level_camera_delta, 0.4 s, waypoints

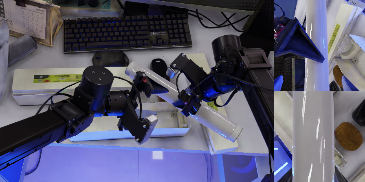R 174 701 381, -47 87 14, 57 18 80, 43. L 105 672 354, 92 33 24, -24 91 -35, 76. Camera 848, 7 87 49, 100 -8 0

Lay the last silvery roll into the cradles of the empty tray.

R484492496500494503457 L500500499500500499499
